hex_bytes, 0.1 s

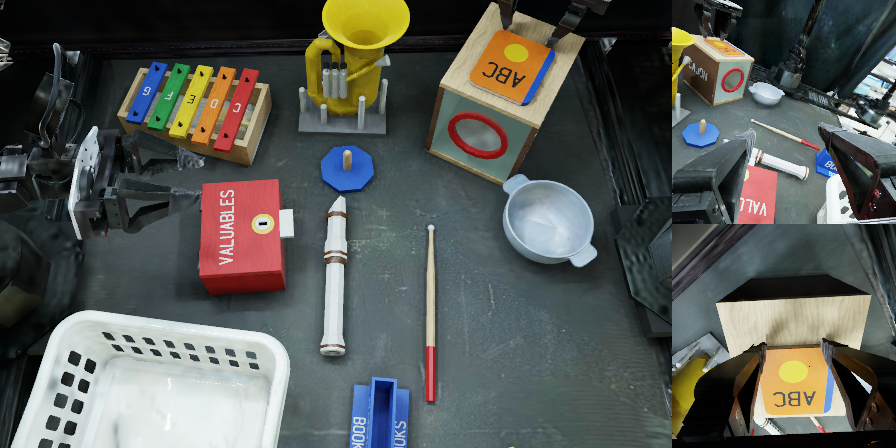R 258 593 591, 2 100 7, 85 2 -52, 52. L -155 534 325, 99 7 12, 14 -41 -90, 60. Camera 770, 0 89 45, 100 1 0

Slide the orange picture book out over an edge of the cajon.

7DA8017FE800800800228800800800800800800000
